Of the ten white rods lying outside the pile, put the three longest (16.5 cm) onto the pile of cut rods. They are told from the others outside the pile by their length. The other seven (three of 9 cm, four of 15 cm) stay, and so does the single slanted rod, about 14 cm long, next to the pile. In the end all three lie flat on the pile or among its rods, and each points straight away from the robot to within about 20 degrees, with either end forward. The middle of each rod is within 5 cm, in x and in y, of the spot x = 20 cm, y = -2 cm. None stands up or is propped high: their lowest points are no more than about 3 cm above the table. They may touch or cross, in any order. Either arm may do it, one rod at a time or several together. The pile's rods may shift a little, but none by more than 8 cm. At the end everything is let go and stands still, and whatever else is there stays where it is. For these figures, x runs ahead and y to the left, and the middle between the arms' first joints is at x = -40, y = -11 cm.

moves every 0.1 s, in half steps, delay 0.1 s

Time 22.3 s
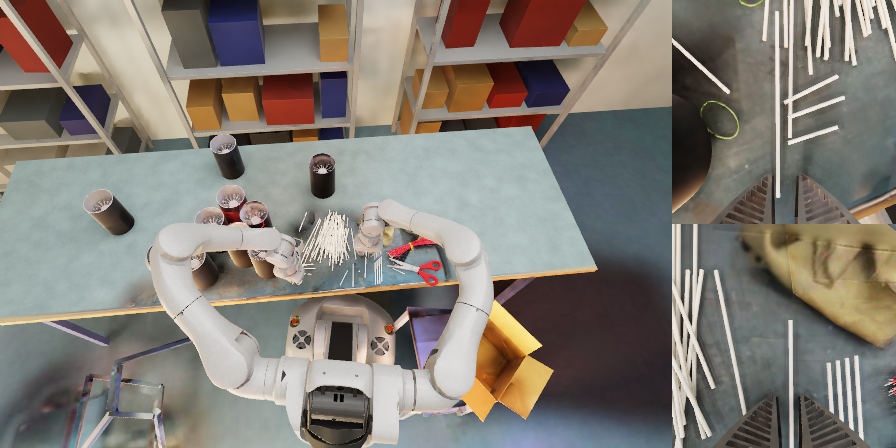C561 R533842402501600510600500492016e589725343 L465841376503600509595500468018e414691342

R503504501 L498504501
R503504501 L498504501
R503506501 L498504501
R503506501 L498506501
R500504500 L498506501
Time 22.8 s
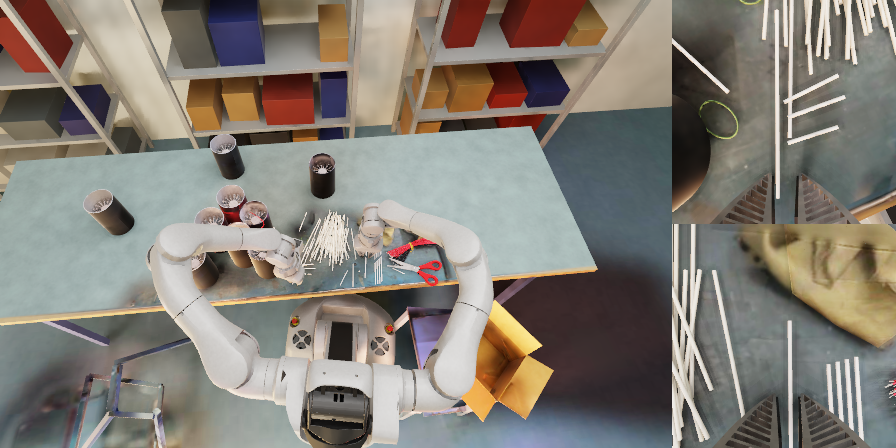C561 R533842402501599510600499492016e589725343 L465841376503600509595500469018e414691343

R501504502 L498504501
R501504502 L498504501
R501504502 L497504502
R501506502 L498504501
R501506502 L498504501
R501504502 L498504501
R503504501 L498504501
R503506501 L498504501
R501506502 L498504501
R501504502 L498504501
R501504502 L498504501
R503506501 L498504501
R503506501 L498504501
R501504502 L498504501
R501504502 L498504501
R503506501 L498504501
R503506501 L498504501
R501504502500500500495 L498504501500500500495
R501504502500500500495 L498504501500500500495
R503502501500500500495 L498502501500500500495
R504500500500502500495 L499498498499500498495
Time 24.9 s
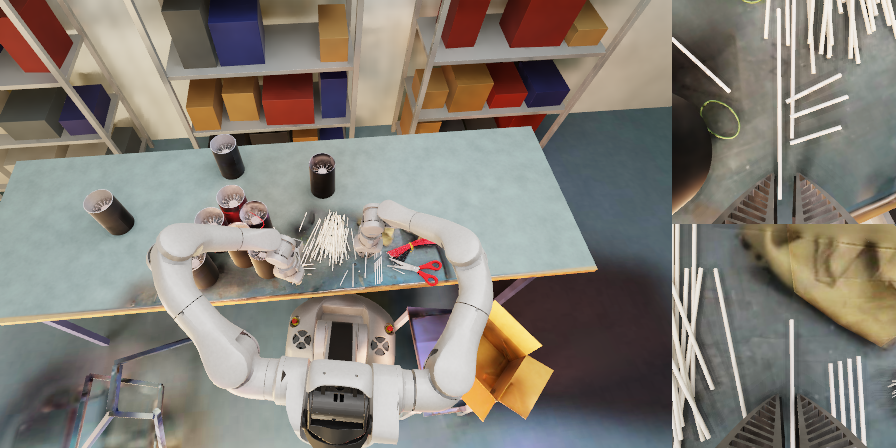C561 R532843402501600510600500492010e589725343 L465842376502600509595501469013e414691343

R504502500500502500495 L499498498499500498495
R502502499500500500496 L498498501500500500495
L498498501500500500495
hold
R502502499500500500508
